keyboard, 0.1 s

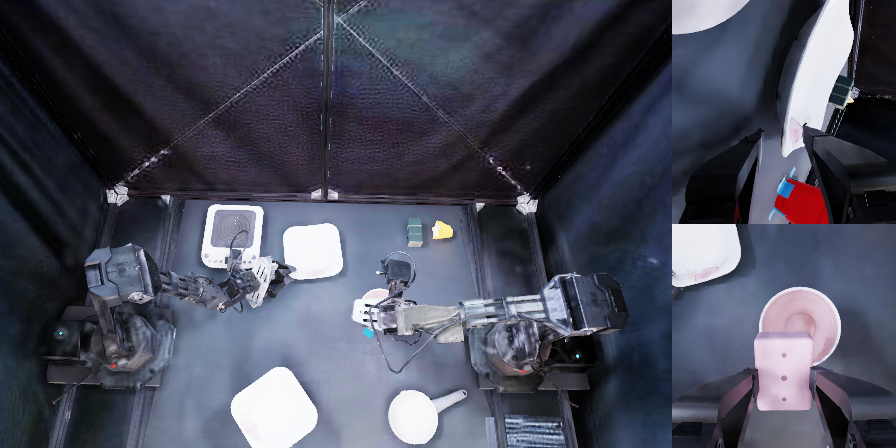R 131 1053 278, -8 95 30, 99 12 -11, 35. L -79 1209 426, 71 52 47, 34 -84 43, 28. Camera 1243, 3 90 43, 100 -3 0

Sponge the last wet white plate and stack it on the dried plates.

R> x35 L> a1 f2 x16
